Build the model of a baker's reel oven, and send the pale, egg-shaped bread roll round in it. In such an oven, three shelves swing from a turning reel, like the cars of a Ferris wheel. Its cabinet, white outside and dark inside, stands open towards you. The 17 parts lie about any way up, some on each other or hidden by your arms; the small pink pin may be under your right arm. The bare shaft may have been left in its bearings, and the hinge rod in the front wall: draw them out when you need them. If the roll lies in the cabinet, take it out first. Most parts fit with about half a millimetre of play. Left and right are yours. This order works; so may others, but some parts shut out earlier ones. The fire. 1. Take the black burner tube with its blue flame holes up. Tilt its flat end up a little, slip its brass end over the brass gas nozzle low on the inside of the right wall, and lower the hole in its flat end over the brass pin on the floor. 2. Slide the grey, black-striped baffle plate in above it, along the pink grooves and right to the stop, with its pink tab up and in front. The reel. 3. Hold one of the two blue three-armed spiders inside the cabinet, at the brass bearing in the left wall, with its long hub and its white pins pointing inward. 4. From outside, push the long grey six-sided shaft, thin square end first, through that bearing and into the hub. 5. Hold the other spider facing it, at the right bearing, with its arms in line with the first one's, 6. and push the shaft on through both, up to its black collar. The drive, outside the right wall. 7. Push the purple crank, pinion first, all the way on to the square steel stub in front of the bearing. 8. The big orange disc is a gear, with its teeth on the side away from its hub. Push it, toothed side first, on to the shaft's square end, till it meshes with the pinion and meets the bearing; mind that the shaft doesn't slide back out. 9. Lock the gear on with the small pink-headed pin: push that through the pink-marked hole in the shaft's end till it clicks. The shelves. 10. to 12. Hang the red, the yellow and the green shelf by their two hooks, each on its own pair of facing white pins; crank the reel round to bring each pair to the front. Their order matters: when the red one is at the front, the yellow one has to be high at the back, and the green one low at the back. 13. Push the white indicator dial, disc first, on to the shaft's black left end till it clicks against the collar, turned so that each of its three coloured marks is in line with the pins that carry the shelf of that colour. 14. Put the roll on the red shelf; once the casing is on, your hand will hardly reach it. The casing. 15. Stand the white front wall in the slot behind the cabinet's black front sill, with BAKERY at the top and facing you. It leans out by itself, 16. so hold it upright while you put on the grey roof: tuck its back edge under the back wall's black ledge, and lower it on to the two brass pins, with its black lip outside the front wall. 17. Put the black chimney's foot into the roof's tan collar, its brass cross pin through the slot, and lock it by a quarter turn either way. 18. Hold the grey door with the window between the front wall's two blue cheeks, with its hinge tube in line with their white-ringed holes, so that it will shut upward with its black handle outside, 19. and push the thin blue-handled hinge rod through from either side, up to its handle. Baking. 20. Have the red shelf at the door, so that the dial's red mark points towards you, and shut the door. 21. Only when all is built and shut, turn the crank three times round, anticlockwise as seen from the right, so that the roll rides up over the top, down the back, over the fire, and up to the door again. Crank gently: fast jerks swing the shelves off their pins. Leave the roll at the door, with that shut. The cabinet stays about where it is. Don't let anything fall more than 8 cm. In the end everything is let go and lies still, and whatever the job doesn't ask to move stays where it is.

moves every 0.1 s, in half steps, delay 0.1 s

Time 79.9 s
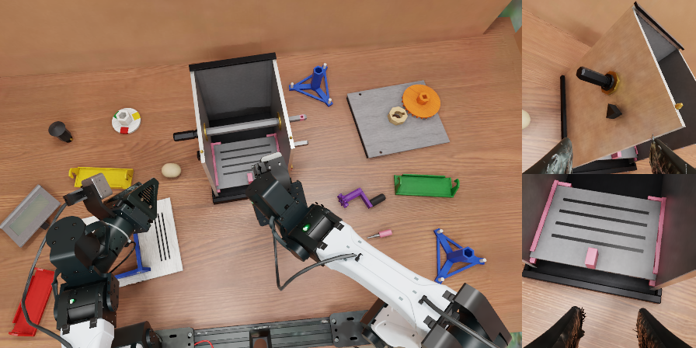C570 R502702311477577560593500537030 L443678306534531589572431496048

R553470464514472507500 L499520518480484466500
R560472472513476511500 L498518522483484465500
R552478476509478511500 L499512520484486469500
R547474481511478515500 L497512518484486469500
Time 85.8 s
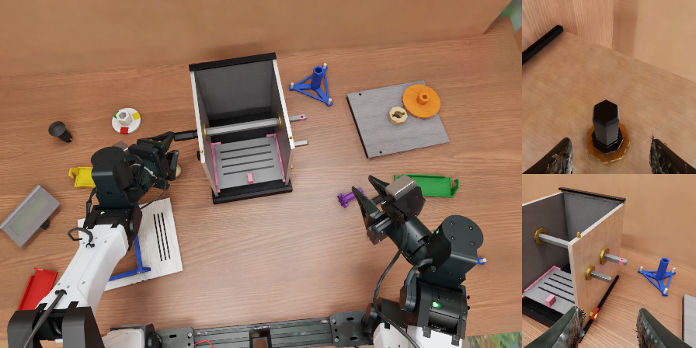C570 R543669304448524582583495555030 L448695336538543582491414550048

L507512521494498500500
L507514519
L505514514
L503512512
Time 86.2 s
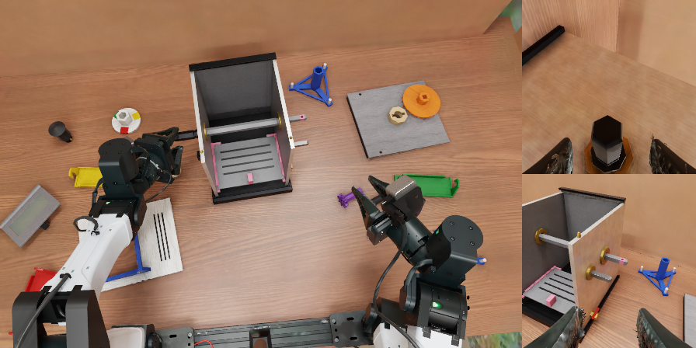C570 R543669304447524582583495555030 L450697339537545581491415552048

L503510512
L505510514
L505510514
L503508510
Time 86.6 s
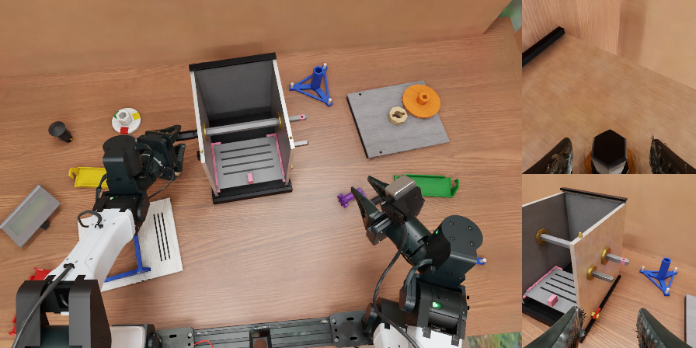C570 R542669303447524581583496555030 L451698342537546581491415552048

L502506506
L500502504
hold
hold
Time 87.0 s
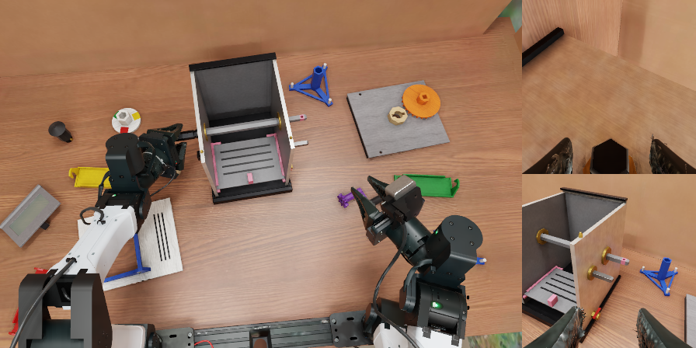C570 R542669303447524581583496555030 L451699343537546581490415552048

hold
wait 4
L500500500500500500460
L500502500500500500460
L500500500500500500476
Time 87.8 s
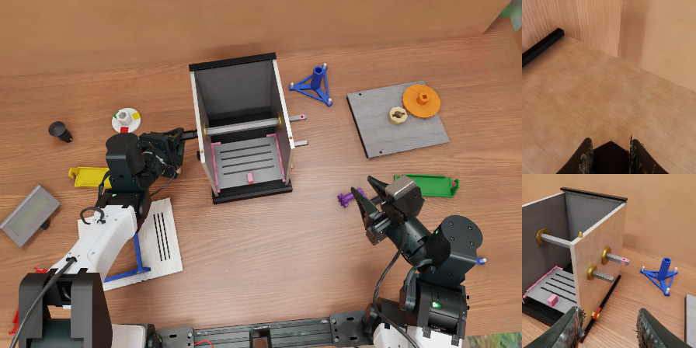C570 R542669303447524581583496555030 L451699343537546581490415553021

L500500500500500500483
L500500500500500500483
L500500500500500500483
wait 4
L498500500
L496500500
L492500499
L486500497
L478500496498500500490
L472500494
L462500493496500500490
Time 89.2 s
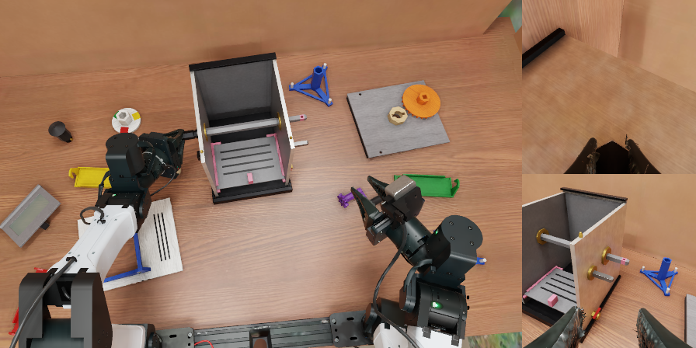C570 R542669303447524581583496555030 L451699343537546580490416553019

L453500491
L443500490496500502490
L435500487
L433498487496500502490
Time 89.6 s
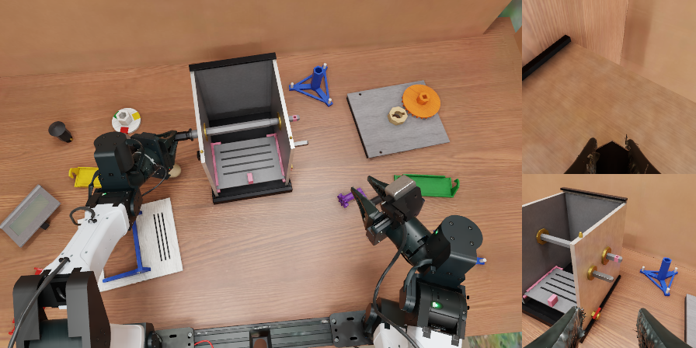C570 R542669303447524581583496555030 L446700342539548579490417555019

L431498487
L429496487496498504490
L427496485
L423496486498498502490
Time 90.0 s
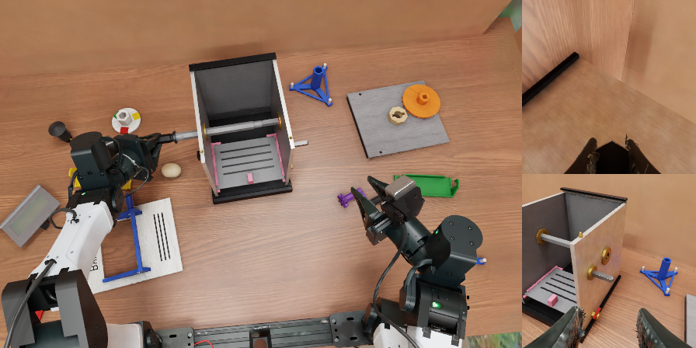C570 R542669303447524581583496555030 L437700340539550577489419558019

L421498486498500502490
L423496488498502504490
L425494488498502504490
L425494488
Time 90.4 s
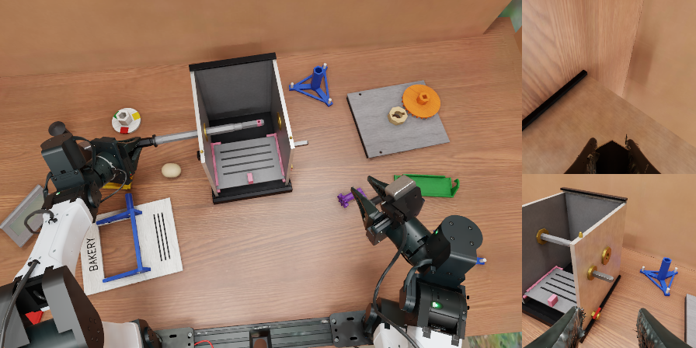C570 R542669303447524581583496555030 L425701338539553575487422562019

L427494489500502504490
L429494489
L431492489502502504490
L433492489502502504490
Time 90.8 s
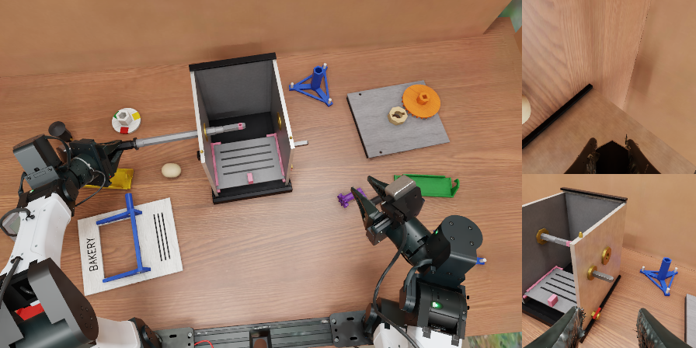C570 R542669303447524581583496555030 L415701336539556573487425564019

L435492489500502504490
L443492490
L446492492502502502490
L457492491
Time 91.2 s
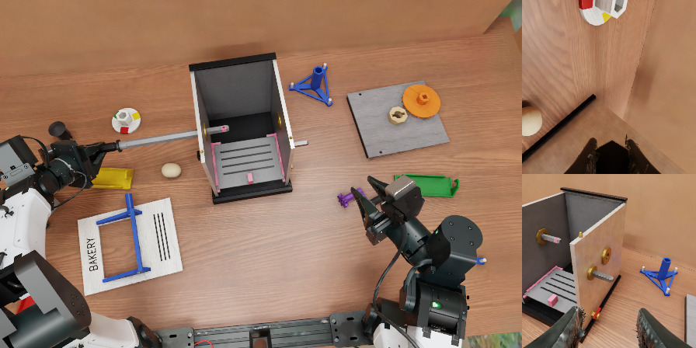C570 R542669303447524581583496555030 L406701335538558572487426566019

L461492491
L467494492
L469494492502504500490
L476494492
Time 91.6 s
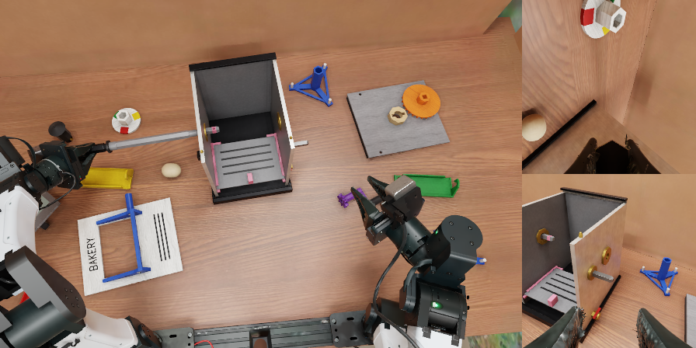C570 R542669303447524581583496555030 L401701335538559572487427567019

L478494492
L480494493
L481494491
L479496490502502498490
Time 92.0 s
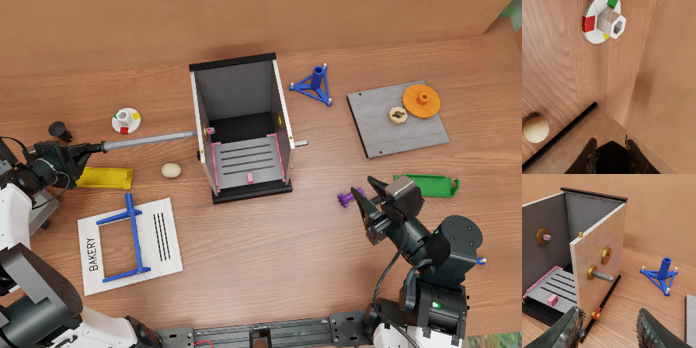C570 R542669303447524581583496556030 L398701334538559571488427567018

L477494490
L481494491
L485494491
L488494493
